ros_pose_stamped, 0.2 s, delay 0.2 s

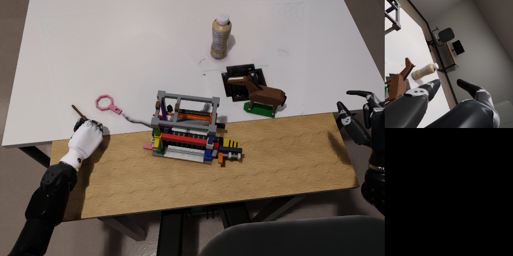R 434 -293 328, 79 61 -3, 29 -34 89, 23, tips -1 93 171, -1 138 178, -14 100 120, -32 100 120, -50 102 118. L 559 362 46, 80 32 -51, 49 -84 24, 32, tips -1 98 165, -5 146 174, 7 102 116, 26 106 115, 44 111 111. Camera 117 64 872, 44 -3 -90, -8 -100 0
right_pose: {position: {x: 0.4345, y: -0.2928, z: 0.3279}, orientation: {x: 0.458, y: 0.552, z: 0.680, w: 0.155}}
right_gripper: {position: 0.0229}
right_thumb: {thumb_x: -0.0007, thumb_y: 0.0932, thumb_z: 0.1708}
right_index: {index_x: -0.0013, index_y: 0.1378, index_z: 0.1782}
right_middle: {middle_x: -0.0143, middle_y: 0.1001, middle_z: 0.1198}
right_ring: {ring_x: -0.0320, ring_y: 0.0999, ring_z: 0.1196}
right_little: {little_x: -0.0503, little_y: 0.1024, little_z: 0.1184}
left_pose: {position: {x: 0.5587, y: 0.3621, z: 0.0463}, orientation: {x: -0.822, y: -0.284, z: -0.493, w: 0.023}}
left_gripper: {position: 0.0317}
left_thumb: {thumb_x: -0.0014, thumb_y: 0.0976, thumb_z: 0.1649}
left_index: {index_x: -0.0048, index_y: 0.1455, index_z: 0.1744}
left_middle: {middle_x: 0.0073, middle_y: 0.1021, middle_z: 0.1160}
left_ring: {ring_x: 0.0262, ring_y: 0.1063, ring_z: 0.1148}
left_little: {little_x: 0.0442, little_y: 0.1109, little_z: 0.1114}

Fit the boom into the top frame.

right_pose: {position: {x: 0.4298, y: -0.3242, z: 0.3203}, orientation: {x: 0.476, y: 0.532, z: 0.678, w: 0.176}}
right_gripper: {position: 0.0287}
right_thumb: {thumb_x: -0.0007, thumb_y: 0.0940, thumb_z: 0.1705}
right_index: {index_x: -0.0013, index_y: 0.1370, index_z: 0.1781}
right_ring: {ring_x: -0.0320, ring_y: 0.1000, ring_z: 0.1194}
left_pose: {position: {x: 0.5648, y: 0.3624, z: 0.0345}, orientation: {x: -0.829, y: -0.253, z: -0.497, w: 0.050}}
left_gripper: {position: 0.0300}
left_thumb: {thumb_x: -0.0014, thumb_y: 0.0978, thumb_z: 0.1648}
left_index: {index_x: -0.0048, index_y: 0.1454, index_z: 0.1744}
